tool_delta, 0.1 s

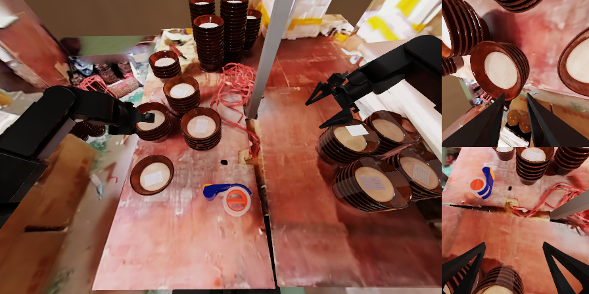R 311 370 340, -60 79 -9, -14 0 99, 99. L -306 428 339, -1 91 41, 0 41 -91, 38. Base. Camera 599, 0 87 50, 100 0 0

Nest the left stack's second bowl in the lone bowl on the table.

R500500500500500500500 L502500501500500500501 B500500500
